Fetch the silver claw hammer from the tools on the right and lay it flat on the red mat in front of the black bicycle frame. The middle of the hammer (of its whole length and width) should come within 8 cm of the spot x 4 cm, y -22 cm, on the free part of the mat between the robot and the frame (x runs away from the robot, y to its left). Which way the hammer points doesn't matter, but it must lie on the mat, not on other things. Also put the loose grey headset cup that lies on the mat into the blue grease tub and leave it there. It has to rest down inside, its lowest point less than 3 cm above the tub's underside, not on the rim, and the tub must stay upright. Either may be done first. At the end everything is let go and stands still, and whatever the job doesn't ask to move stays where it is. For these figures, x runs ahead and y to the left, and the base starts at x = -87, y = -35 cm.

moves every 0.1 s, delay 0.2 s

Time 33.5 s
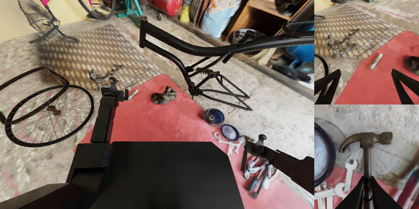C560 R657689272519594528585499447014e628573233 L438627352490551585599516502099e434605233

R503433506501497500490
R485434522503488500490
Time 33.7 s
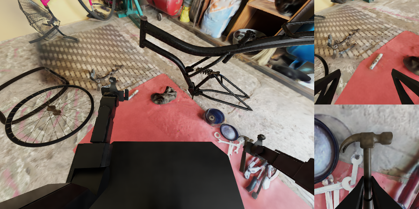C560 R653686271517595527585500447014e631569230 L438627352490551585599516502099e434605233

R462448534503482500490
R438474542503478503490
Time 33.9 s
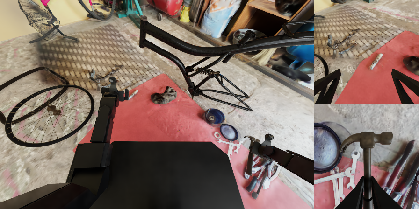C560 R655674270519595526586497448014e638559226 L438627352490551585599516502099e434605233

R428491541502476504490
R432497541502478503490
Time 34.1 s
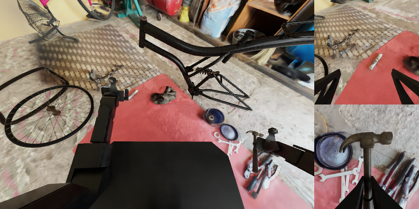C560 R650665276517594529591496460014e641552227 L438627352490551585599516502099e433605233

R435497540502479502490
R437497538502479502490
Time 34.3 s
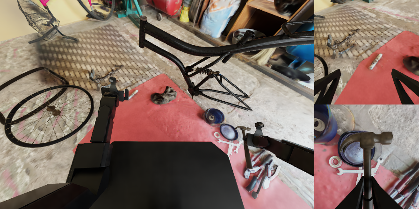C560 R636665284510594531597498476014e640554230 L438627352490551585599516502099e433605233

R437497538502480502490
R437497536502482501490
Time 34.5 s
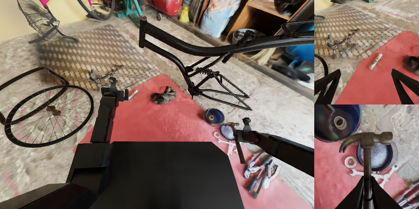C560 R627665289506595532599498487014e639556232 L438627352490551585599516502099e433605233

R435497535502483502490
R432497534502484502490
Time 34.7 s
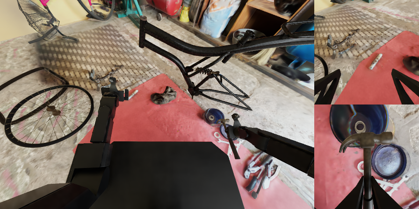C560 R613666296501595532600498505014e635561238 L438627352490551585599516502099e433605233

R434497533501486501490
R433496532501487502490
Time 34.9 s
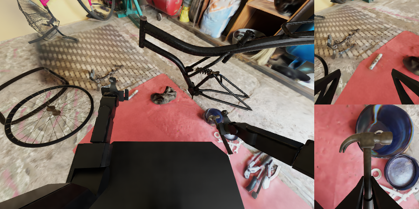C560 R600666302497595532599498516014e632565243 L438627352490551585599516502099e433605233

R433495532502487502490
R436496530502488501490
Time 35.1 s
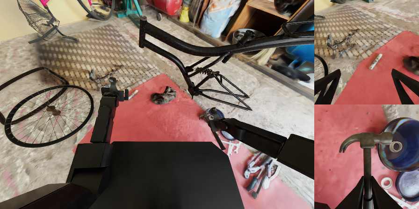C560 R587667307493595530596499526014e627570248 L438627352490551585599516502099e433605233

R438498529502490501490
R438503529502490501490
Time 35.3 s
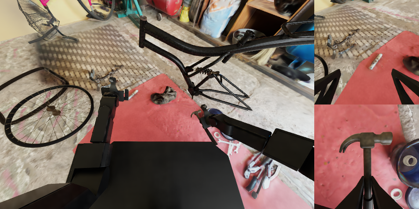C560 R574666313489595530594500535014e622574254 L438627352490551585599516502099e433605233

R439507529501490500490
R448520528501493500490
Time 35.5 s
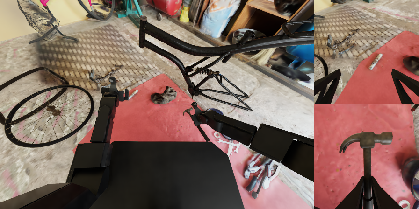C560 R561666317486594530591500542014e615578260 L438627352490551585599516502099e433605233

R456530527501496500490
R474537519500499498490
